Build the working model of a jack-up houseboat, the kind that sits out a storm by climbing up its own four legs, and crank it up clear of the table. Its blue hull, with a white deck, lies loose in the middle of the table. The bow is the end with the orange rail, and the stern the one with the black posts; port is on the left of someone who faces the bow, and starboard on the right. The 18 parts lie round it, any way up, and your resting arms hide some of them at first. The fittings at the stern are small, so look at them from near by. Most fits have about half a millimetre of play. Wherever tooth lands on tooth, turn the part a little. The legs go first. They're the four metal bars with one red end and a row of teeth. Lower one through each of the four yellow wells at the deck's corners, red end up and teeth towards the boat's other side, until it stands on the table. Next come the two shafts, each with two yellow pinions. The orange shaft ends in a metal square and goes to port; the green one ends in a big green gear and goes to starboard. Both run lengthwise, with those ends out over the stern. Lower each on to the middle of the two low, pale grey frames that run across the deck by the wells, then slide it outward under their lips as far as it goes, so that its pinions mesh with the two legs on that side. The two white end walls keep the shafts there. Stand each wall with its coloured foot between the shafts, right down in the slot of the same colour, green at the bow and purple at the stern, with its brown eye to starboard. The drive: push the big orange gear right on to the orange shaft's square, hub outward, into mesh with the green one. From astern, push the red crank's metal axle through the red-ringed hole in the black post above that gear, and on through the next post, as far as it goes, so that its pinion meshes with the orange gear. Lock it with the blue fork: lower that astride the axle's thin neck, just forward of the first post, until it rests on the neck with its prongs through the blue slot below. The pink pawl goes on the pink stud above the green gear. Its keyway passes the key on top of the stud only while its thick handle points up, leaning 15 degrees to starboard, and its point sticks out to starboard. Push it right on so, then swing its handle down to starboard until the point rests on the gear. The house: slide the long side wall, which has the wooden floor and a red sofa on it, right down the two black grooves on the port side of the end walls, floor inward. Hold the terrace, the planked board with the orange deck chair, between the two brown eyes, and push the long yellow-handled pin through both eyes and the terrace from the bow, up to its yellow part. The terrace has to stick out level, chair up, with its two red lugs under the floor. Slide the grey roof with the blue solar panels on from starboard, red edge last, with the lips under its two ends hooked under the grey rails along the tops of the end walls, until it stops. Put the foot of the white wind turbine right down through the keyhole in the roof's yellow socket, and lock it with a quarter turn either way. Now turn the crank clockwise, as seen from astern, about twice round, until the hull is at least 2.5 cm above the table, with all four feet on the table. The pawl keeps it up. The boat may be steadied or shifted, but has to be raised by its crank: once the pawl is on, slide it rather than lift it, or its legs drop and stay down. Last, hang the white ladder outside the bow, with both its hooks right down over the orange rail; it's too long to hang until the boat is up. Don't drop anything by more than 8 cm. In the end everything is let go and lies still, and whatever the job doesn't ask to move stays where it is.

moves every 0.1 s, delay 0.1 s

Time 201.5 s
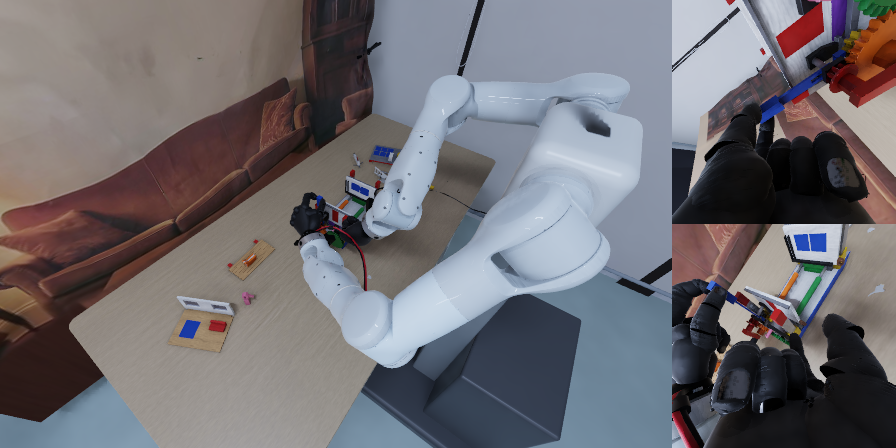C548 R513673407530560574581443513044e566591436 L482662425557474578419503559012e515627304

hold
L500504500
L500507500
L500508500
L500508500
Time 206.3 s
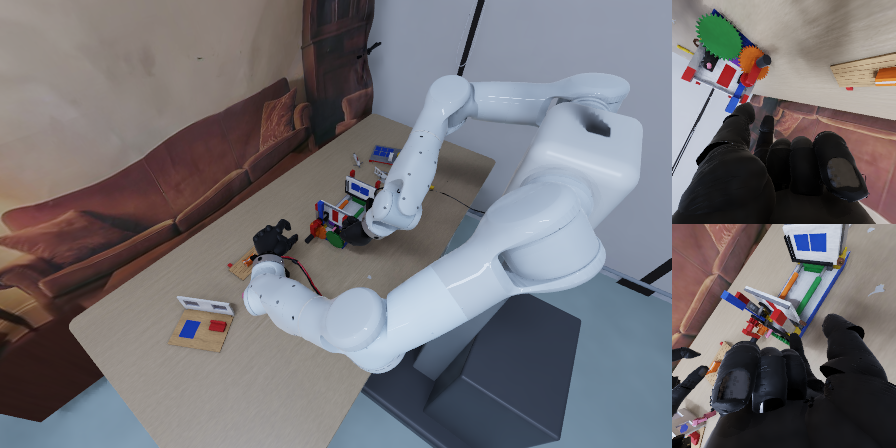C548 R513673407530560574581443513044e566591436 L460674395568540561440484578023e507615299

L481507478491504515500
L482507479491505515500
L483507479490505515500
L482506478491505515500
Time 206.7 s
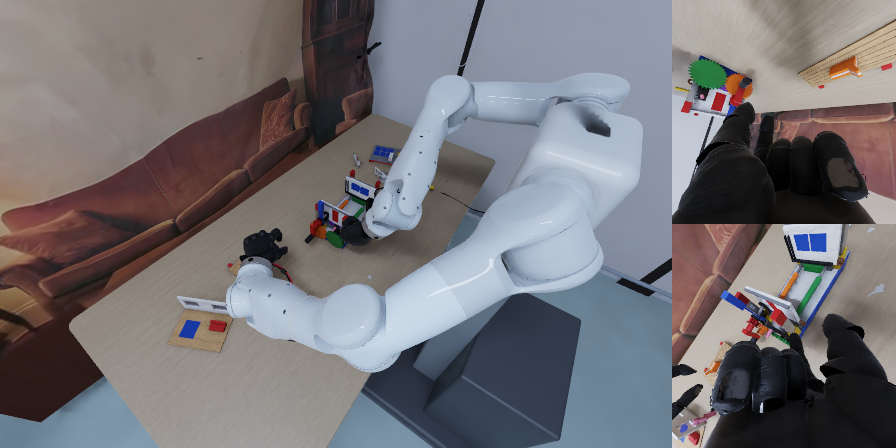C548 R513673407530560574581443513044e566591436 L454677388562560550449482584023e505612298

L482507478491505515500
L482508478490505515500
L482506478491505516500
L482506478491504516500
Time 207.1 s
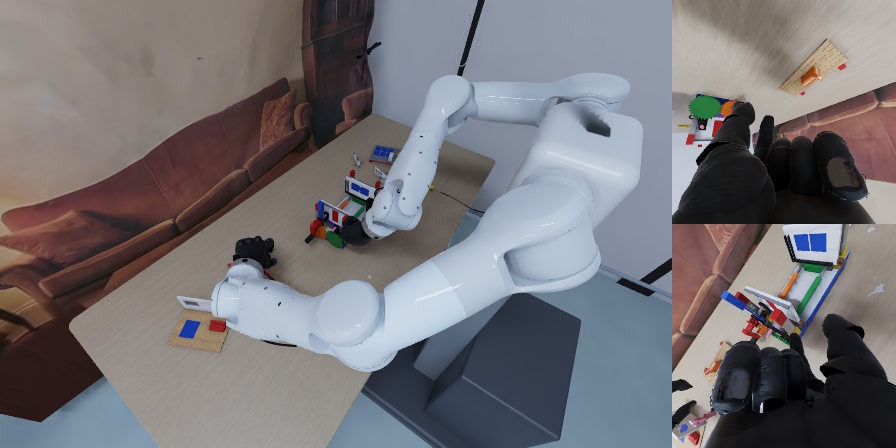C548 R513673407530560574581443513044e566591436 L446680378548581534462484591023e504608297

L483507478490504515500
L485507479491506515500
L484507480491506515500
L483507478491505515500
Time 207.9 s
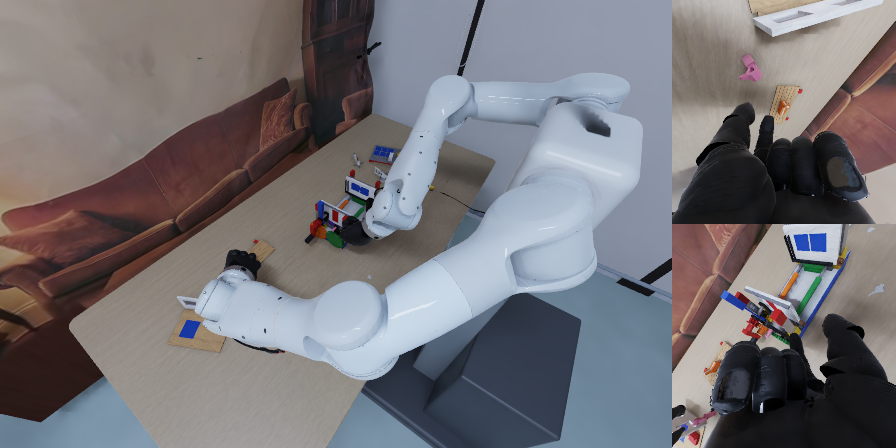C548 R513673407530560574581443513044e566591436 L434685363513599508479495598024e503602293

L496503493497501504500
L495503492496502505500
L496503492497502505500
L495502493497501504500
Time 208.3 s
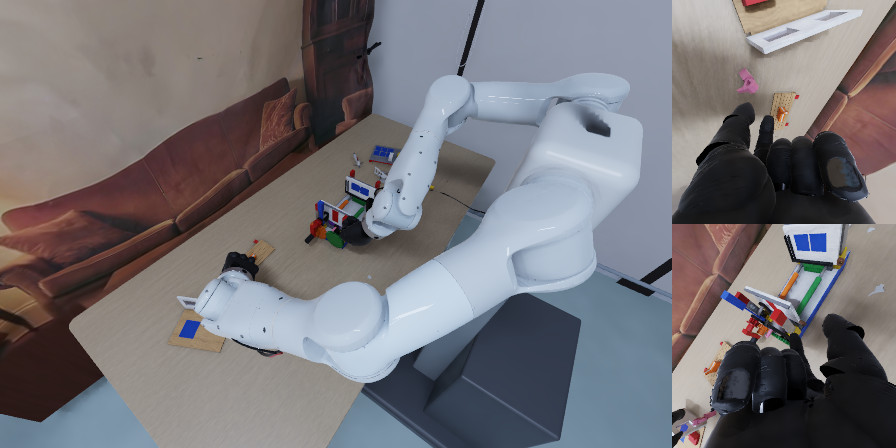C548 R513673407530560574581443513044e566591436 L432685360507600504482498598024e503602292

L496503493497501504500
L496503494497501504500
L496503493497501504500
L498502496
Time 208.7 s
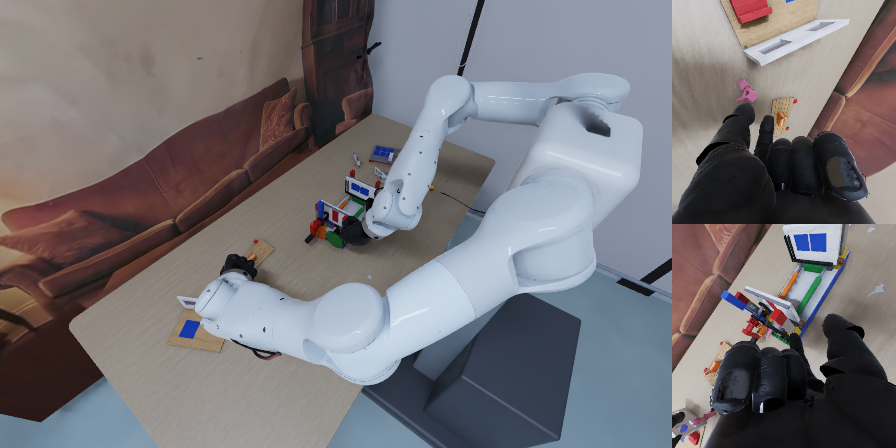C548 R513673407530560574581443513044e566591436 L430686358501600500484500599024e503601292

L499501497
L500501498
L500502498
L500501499
L500501499
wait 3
L500509499
L500516499
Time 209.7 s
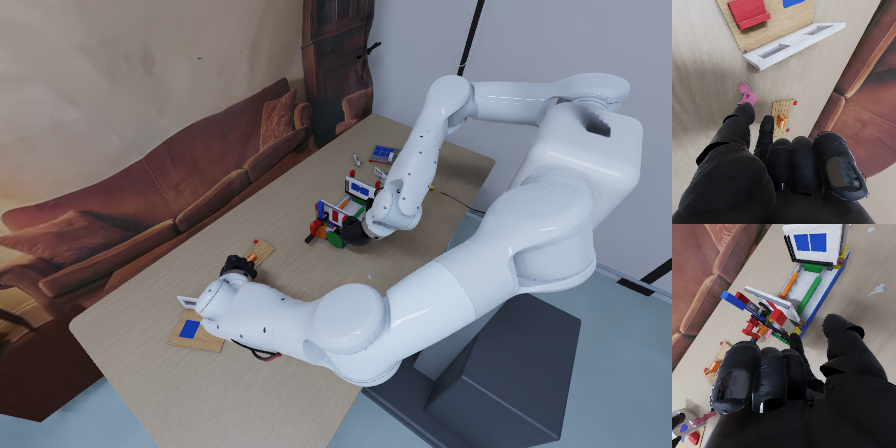C548 R513673407530560574581443513044e566591436 L430687357500600500483500599024e503602292

L502515500500501499500
L501512500
L500511499
L502511499
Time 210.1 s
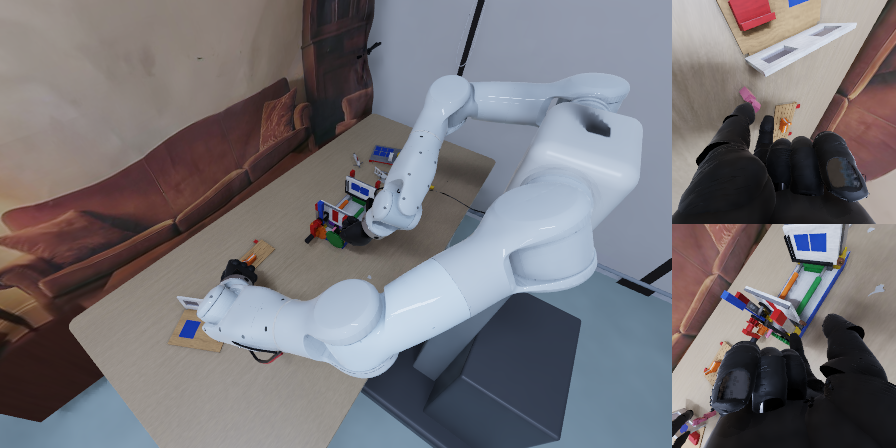C548 R513673407530560574581443513044e566591436 L430692357500600500484500599024e503604295

L501508500
L501508500
L501508500
L502509500
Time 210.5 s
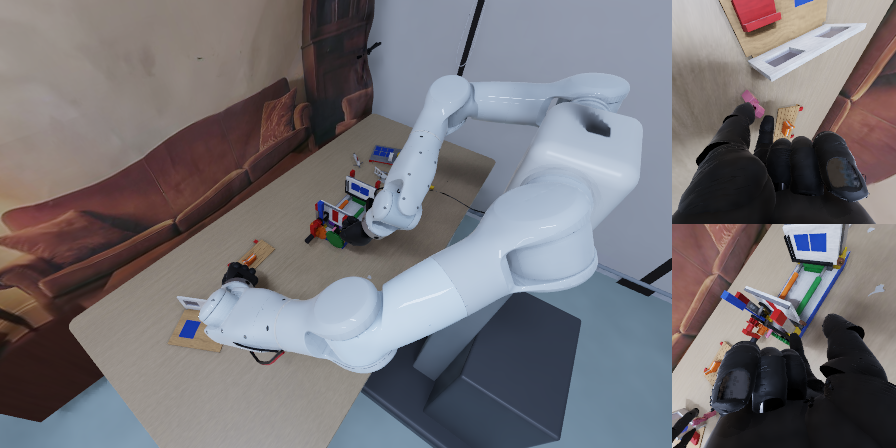C548 R513673407530560574581443513044e566591436 L430694357500600500484500599024e503606297

L501508501
L502505501500501500490
L501503500500500500490
L501502500
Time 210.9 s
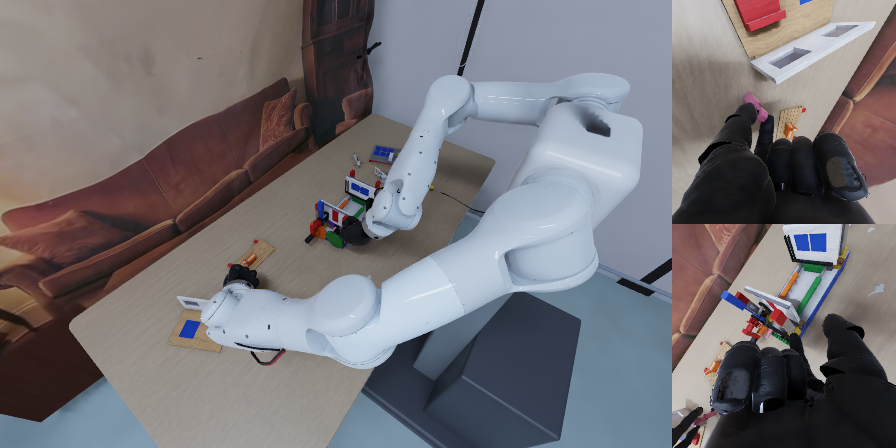C548 R513673407530560574581443513044e566591436 L430696357500600500485500599016e503607299

hold
hold
hold
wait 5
L500500500500500500485
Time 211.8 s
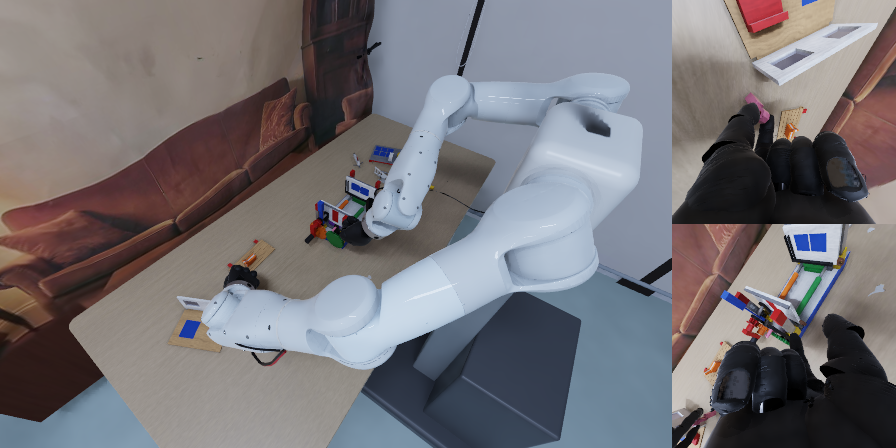C548 R513673407530560574581443513044e566591436 L430697357500600499484501599016e503607299

L500500500500500500485
L500500500500500500494
L500500500500500500494
L500500500500500500494
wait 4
R501494501492502499490
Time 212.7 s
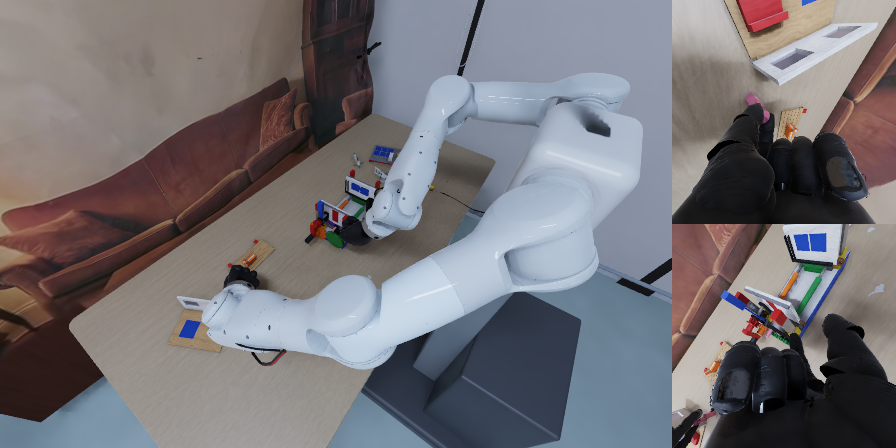C548 R513673407530560574581443513044e567591437 L430697357500600499484501599009e503607299

R501488502485504497490
R499483506483506497500
R500485504482506497500
R501487504482506497500
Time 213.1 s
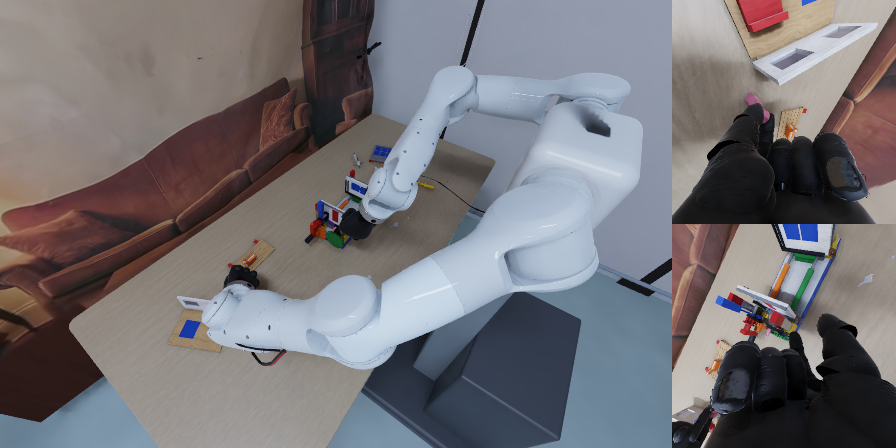C548 R514669407538574556579443521036e571588446 L430697357500600499484501599009e503607299

R501489505482506497500
R501490505482506497500
R501491505482506497500
R501492504482505497500
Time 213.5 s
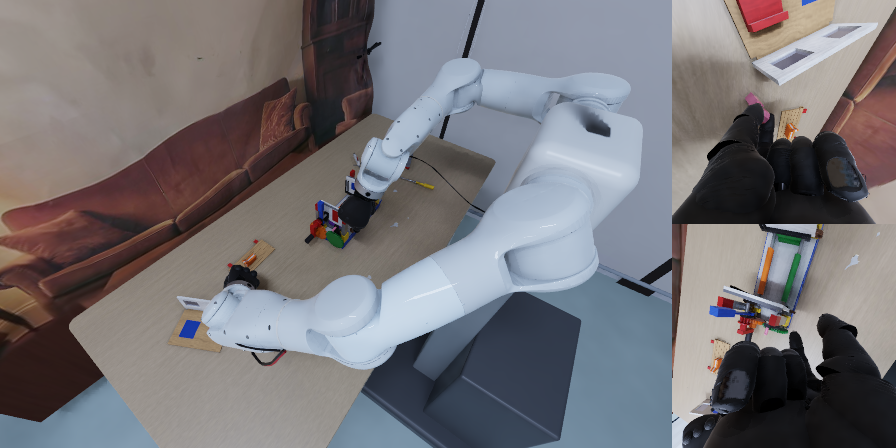C548 R514665409546583531578445530036e578588456 L430697357500600499484501599009e503607299

R501493504482506497500
R501493505482507497500
R501494506483506497500
R501495506483506496500
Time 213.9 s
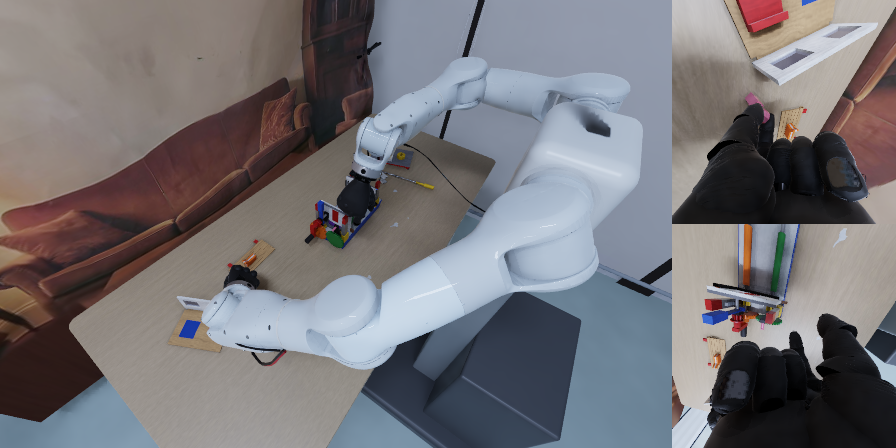C548 R515662410552586505578450537036e585590462 L430697357500600499484501599009e503607299

R501495505482506496500
R501495506482507497500
R502495506483508497500
R502496506484509496500
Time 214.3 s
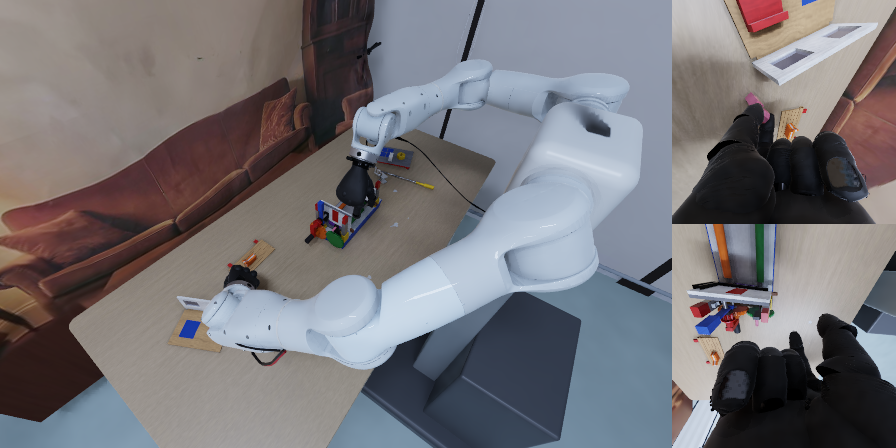C548 R516659411555580479579457543036e591593467 L430697357500600499484501599009e503607299

R502496506484510496500
R502496507484511497500e517514507
R502496506485512497500e518514507
R502496505485512497500
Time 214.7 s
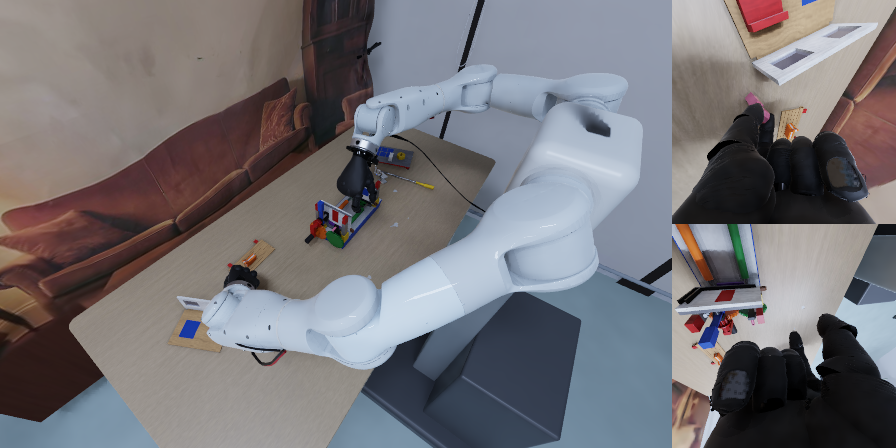C548 R517657413554570453584462540036e597597469 L430697357500600499484501599009e503607299

R503497505485511497500
R503498506485511496500
R503498506485512496500
R502498506485512497500
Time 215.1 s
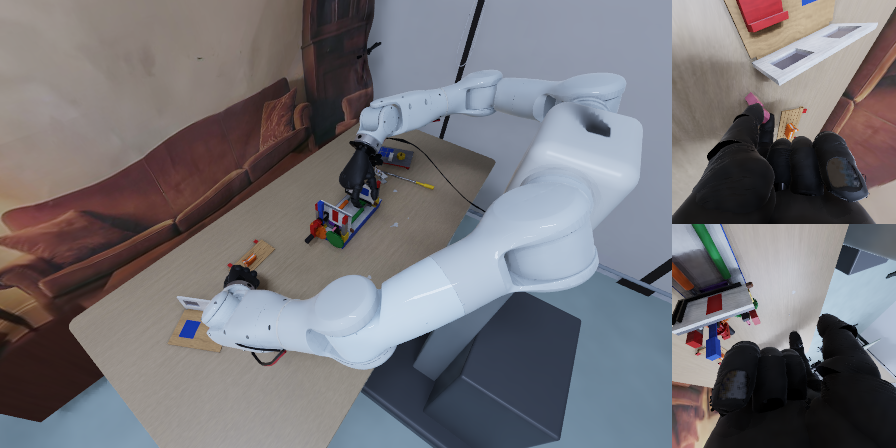C548 R518655414549556433587466535036e603601471 L430697357500600499484501599009e503607299

R503498506485511496500
R504498506485511496500
R503499506485512497500
R502501504491507498500
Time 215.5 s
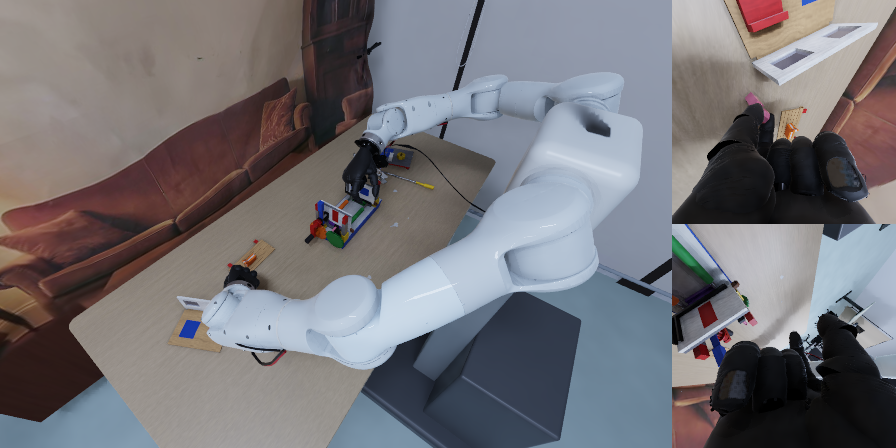C548 R518653416537534413591469526036e610605473 L430697357500600499484501599009e503607299

R502502501
hold
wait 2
R501498502494505499500 L503485502501501499495
R502497504487510497500 L505470503
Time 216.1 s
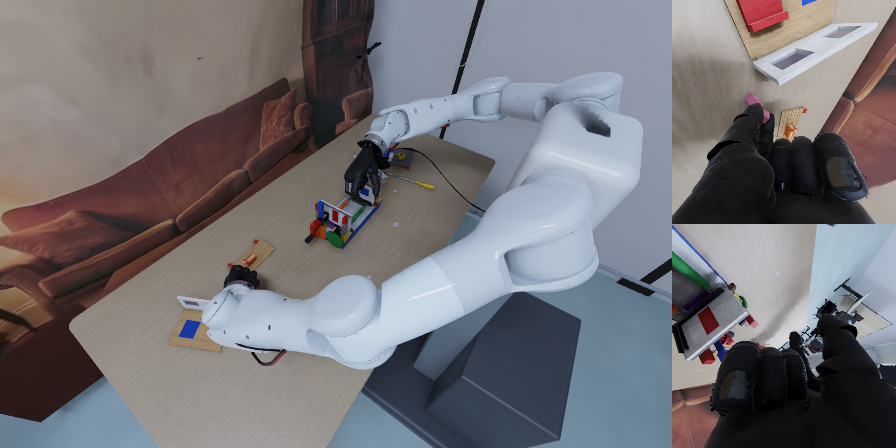C548 R519653416535530411592469525036e612606473 L431696357501600499485501599008e503607298

R504500505487510497500 L512469510506502498495
R504501504489508498500 L523477517510503496495
R503499503490507498500 L528485518510503495495
R503500503490507498500 L527485516510503496495
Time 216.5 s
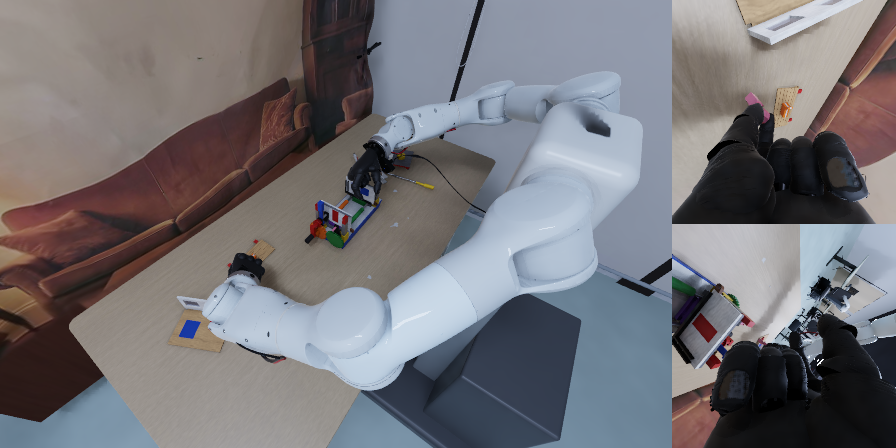C548 R520652418522511403594470518036e618609473 L438685363506599510487490599008e504602289

R503500503490507498500 L527485517510504495495
R504501503490507498500 L527485517510504495495
R503500503490507499500 L527485516510503495495
R503500503490508498500 L528486516510503495495
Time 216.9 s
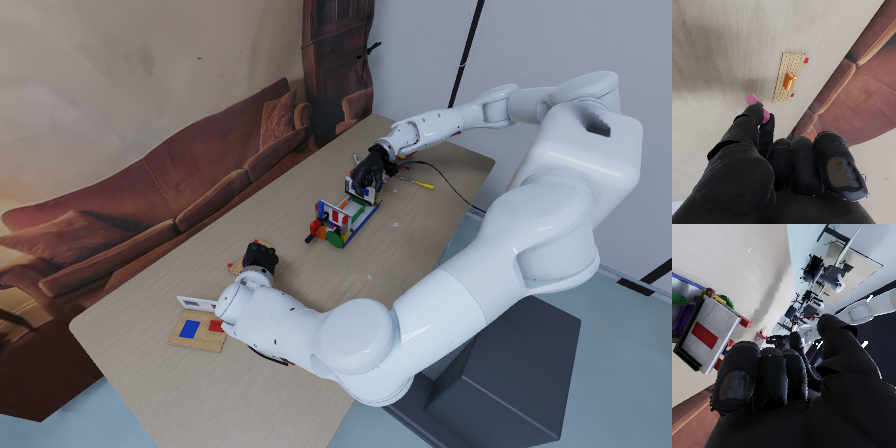C548 R520652419512495401595470513036e623612472 L449679370514596525491476597008e506601285

R503500503490508498500 L527486516510504495495
R504501503490507498500 L527485516510504495495
R504501502489507498500 L527485516510503496495
R503500503490507498500 L527486516510503496495
